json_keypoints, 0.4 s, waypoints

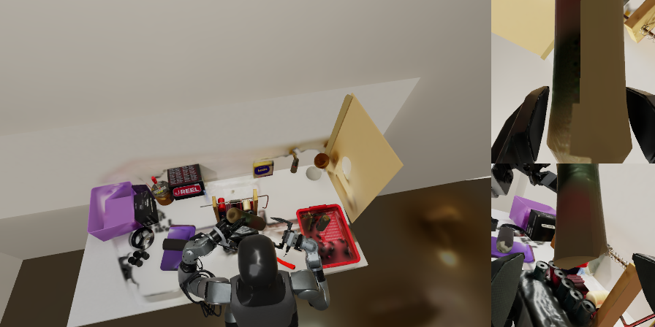R 221 -60 240, 42 90 14, 81 -44 38, 81. L 255 57 302, 62 -78 -10, 56 53 -64, 59. Camera -132 45 1238, 56 -3 -83, -8 -100 -2
{"right": {"points": [169.6, -167.1, 223.3, 179.5, -37.3, 220.5, 261.7, -82.1, 258.7]}, "left": {"points": [180.5, 150.6, 313.4, 277.2, 78.2, 276.5, 233.1, 36.5, 327.1]}}

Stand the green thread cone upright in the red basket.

{"right": {"points": [178.9, -152.8, 228.4, 188.4, -22.9, 224.7, 271.1, -67.6, 263.4]}, "left": {"points": [177.4, 142.6, 311.4, 262.5, 59.3, 287.3, 241.2, 39.2, 311.9]}}
